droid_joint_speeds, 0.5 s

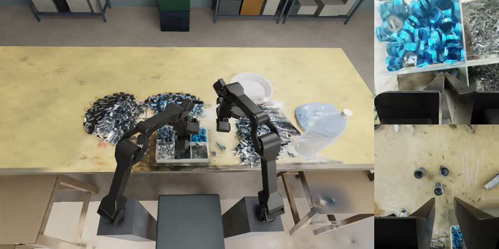R joints 19 129 114 -73 -3 115, 418 -155 72, 1 5 -100, -100 10 -1, 23. L joints -35 128 99 -55 16 60, 343 11 28, -6 -29 -96, -99 11 3, 1. Camera -121 38 908, 53 -3 -85, -2 -100 2

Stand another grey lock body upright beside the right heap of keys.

[0.02, -1.19, -1.76, 1.53, -0.33, 0.48, 0.72, 0.01, 0.03, 0.06, -0.03, 0.00, 0.00, 0.98]
